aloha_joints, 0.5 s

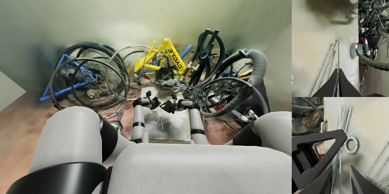R joints 10 -2 6 -105 43 74 -2, 521 -55 347, 44 66 -61, -2 -68 -74, 24. L joints 9 -17 1 -92 26 60 -9, 569 -44 342, 51 -68 -52, -1 -61 79, 2. Torso joints 218. Base. Camera 66 64 935, 69 1 -72, 3 -100 0
[0.148, -0.301, 0.023, -1.597, 0.456, 1.054, -0.151, 0.02, 0.172, -0.029, 0.106, -1.832, 0.748, 1.287, -0.030, 0.26, 0.218, 0.000, 0.000, 0.000]

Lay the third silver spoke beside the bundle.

[0.122, -0.288, 0.014, -1.586, 0.428, 1.054, -0.151, 0.00, 0.172, -0.010, 0.106, -1.840, 0.748, 1.287, -0.023, 0.27, 0.218, 0.000, 0.000, 0.000]
